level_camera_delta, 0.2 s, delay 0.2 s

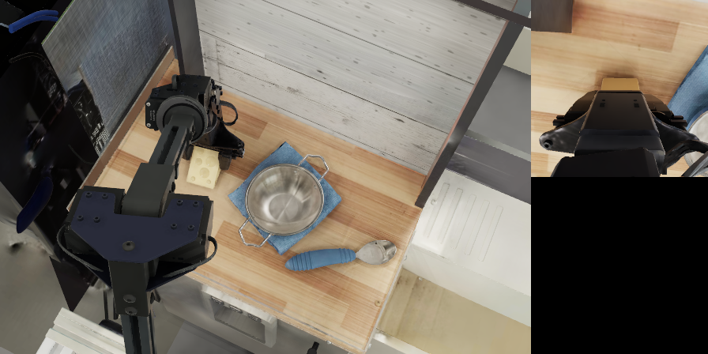R -74 828 393, 1 100 1, 96 -1 -28, 44. Camera 853, 0 92 40, 100 0 0

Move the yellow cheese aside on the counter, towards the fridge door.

R501484500499499500481
